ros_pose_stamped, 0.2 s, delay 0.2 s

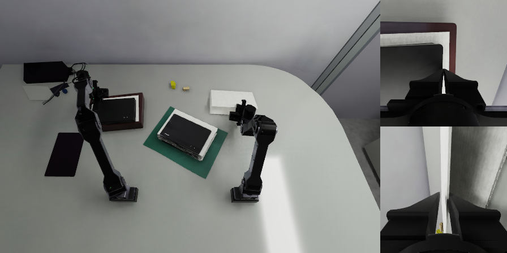R 508 -312 69, 92 7 -38, -39 2 -92, 12. L 527 491 102, 42 5 -91, 90 12 42, 0. Camera -198 -16 1028, 50 -1 -86, 0 -100 1
right_pose: {position: {x: 0.5082, y: -0.3121, z: 0.0692}, orientation: {x: -0.596, y: 0.581, z: -0.366, w: 0.417}}
right_gripper: {position: 0.0117}
left_pose: {position: {x: 0.5269, y: 0.4910, z: 0.1019}, orientation: {x: 0.645, y: 0.733, z: 0.162, w: 0.143}}
left_gripper: {position: 0.0000}

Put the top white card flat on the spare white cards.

right_pose: {position: {x: 0.5028, y: -0.3096, z: 0.0397}, orientation: {x: -0.631, y: 0.624, z: -0.290, w: 0.358}}
right_gripper: {position: 0.0255}
left_pose: {position: {x: 0.5253, y: 0.4870, z: 0.0982}, orientation: {x: 0.650, y: 0.732, z: 0.151, w: 0.138}}
